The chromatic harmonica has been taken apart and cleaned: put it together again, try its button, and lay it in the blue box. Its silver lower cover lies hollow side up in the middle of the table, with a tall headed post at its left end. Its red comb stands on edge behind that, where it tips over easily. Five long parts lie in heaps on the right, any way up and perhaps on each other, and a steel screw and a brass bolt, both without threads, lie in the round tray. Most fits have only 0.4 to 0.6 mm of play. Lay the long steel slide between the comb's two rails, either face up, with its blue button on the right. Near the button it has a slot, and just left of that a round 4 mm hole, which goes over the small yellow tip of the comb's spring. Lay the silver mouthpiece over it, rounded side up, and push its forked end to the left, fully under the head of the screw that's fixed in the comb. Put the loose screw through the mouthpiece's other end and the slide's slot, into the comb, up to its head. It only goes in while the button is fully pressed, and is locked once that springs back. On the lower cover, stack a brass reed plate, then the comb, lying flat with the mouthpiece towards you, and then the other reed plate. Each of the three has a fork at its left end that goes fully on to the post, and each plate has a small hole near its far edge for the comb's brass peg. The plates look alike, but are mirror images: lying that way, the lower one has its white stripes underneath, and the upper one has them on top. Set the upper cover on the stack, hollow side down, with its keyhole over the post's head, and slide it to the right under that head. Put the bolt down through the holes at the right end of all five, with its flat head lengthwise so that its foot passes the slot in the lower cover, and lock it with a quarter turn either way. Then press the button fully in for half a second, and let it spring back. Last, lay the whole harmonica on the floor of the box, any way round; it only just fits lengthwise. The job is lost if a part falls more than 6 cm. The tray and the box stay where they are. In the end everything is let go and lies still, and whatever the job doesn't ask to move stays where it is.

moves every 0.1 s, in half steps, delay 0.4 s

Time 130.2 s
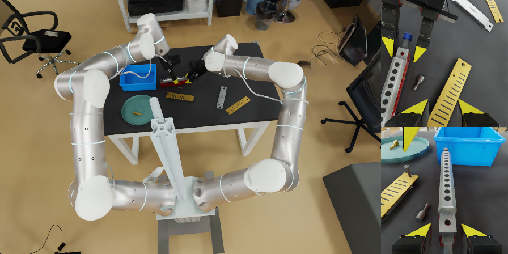C561 R490750479430571490486499599034e603657391 L473732461529593479525471408030e405630366

R577492515500504500464 L521516509512518527500e558516498
R565494512500502500478 L518512507509514521500e542516499
R565494512 L518512507507514520500
R571494513 L517512511508516525500
R567492514 L517510509509514521500
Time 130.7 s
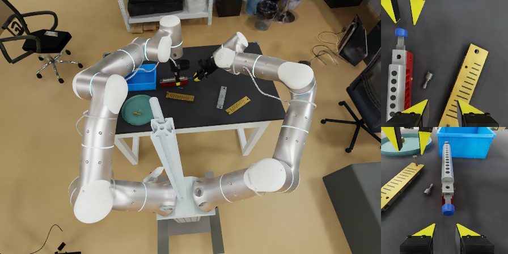C561 R506749481430571491486499599012e611656388 L476737463501599488515488402030e421631364

R571494517 L520512507509514521500
R569494513 L513512509506514524500
R567494514 L513510509507514522500
R559494514 L515508509507512518500
R547494511 L510504507505510516500
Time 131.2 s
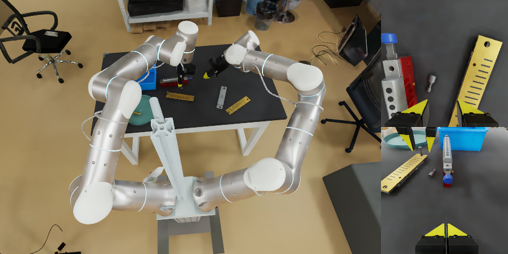C561 R521748483430571490486500599000e619656384 L479741465482598495505496400030e432635364

R540494509 L510502507503508514500
R534494508 L508500505503506510500
R528494508 L508500507503506508500
R522496505 L504498504503504508500
R518496505 L504498504504504506500
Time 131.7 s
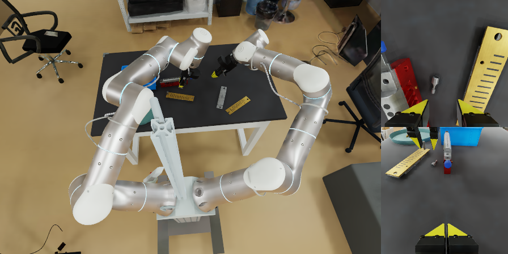C561 R535748485430571490486500599000e624656382 L480743466465594501496499400030e441640362

R514496505 L504496504502504504500
R508496505 L504498506503508512500
R504496502 L503500508505510522500
R502496502 L512504505504512524500
R502496502 L516504505504516526500
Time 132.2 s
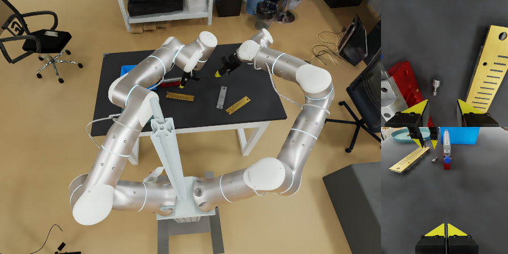C561 R540748486430571491486500599000e625656381 L481744466460591503492500400030e446643362

L510502505504518532500
L510500505505512522500
L514500503503506508500
L504494502
L500490504
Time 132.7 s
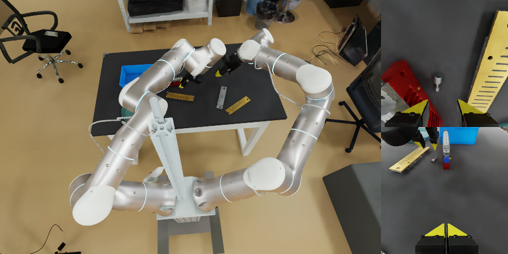C561 R540747486430571491487499599000e626656380 L481745467444582509483499402030e453649360

L500492504
L500492504
L500494504
L502496502
hold
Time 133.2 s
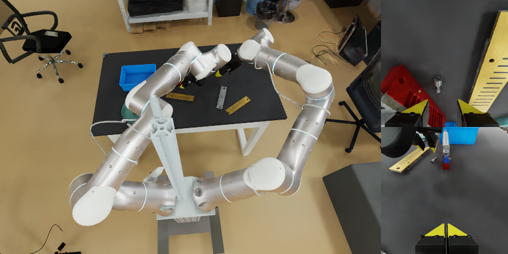C561 R540747486430571491487500599000e626656380 L482746467439578512479499402030e458653359

hold
hold
L500506500499498488489
L500514500496498476489
L492516497492496471494
L486518495492494471500
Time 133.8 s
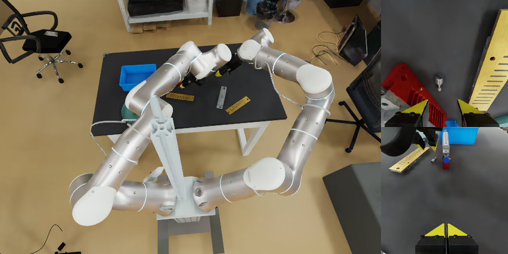C561 R540747486430571491487500599000e626656380 L482745467439578513479499402030e457652359

L488532495493496484500
L488546493494498494500
L497540492
L499536490
L500530494
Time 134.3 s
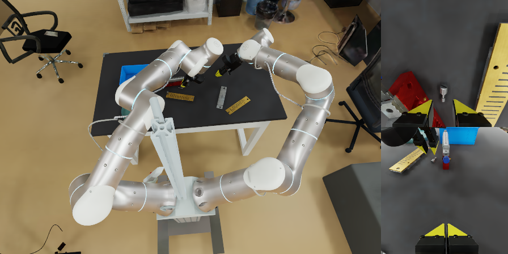C561 R540747486430571491487500599000e626656380 L483748468454588511480501402021e450646361

L500528496
L500524496
L500516496500500500479
L500510496500500500479
L500508494498498500491
